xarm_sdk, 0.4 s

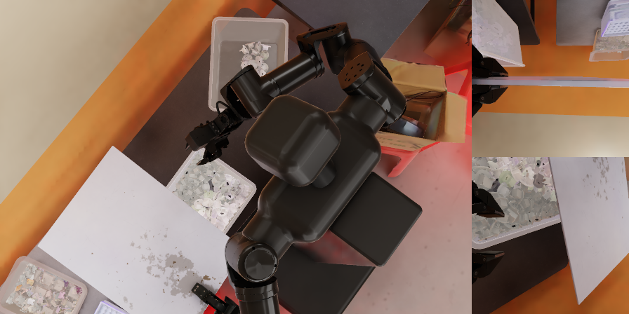R 299 84 181, 18 62 -76, 96 -29 0, 47. L 56 380 185, 100 3 1, -1 1 100, 9. Camera 28 244 2018, 9 -12 -99, -79 -62 0
right.set_servo_cartesian([299.3, 84.4, 181.0, -179.7, -40.2, 73.2])
right.set_gripper_position(373)
left.set_servo_cartesian([56.3, 380.0, 184.7, 89.3, 0.4, 91.7])
left.set_gripper_position(70)

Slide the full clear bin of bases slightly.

right.set_servo_cartesian([305.3, 131.6, 180.8, -180.3, -40.3, 84.5])
right.set_gripper_position(363)
left.set_servo_cartesian([58.3, 381.2, 188.5, 88.3, 0.2, 91.6])
left.set_gripper_position(0)
